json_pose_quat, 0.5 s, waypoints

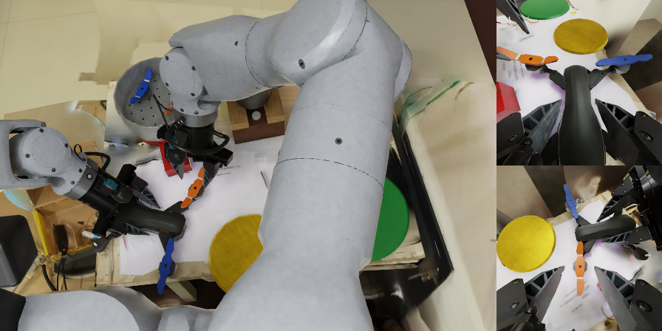R 353 -63 80, -35 21 -92, 52 86 0, 48. L 304 38 20, -22 -55 -81, -93 37 0, 55. Camera -19 -193 876, 44 3 -90, -8 -99 -7
{"right": {"position": [0.353, -0.063, 0.080], "rotation": [0.198, -0.263, -0.943, -0.054], "gripper": 0.048}, "left": {"position": [0.304, 0.038, 0.020], "rotation": [0.256, 0.536, -0.786, 0.174], "gripper": 0.055}}

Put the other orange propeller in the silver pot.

{"right": {"position": [0.352, -0.061, 0.042]}, "left": {"rotation": [0.256, 0.536, -0.785, 0.173], "gripper": 0.041}}
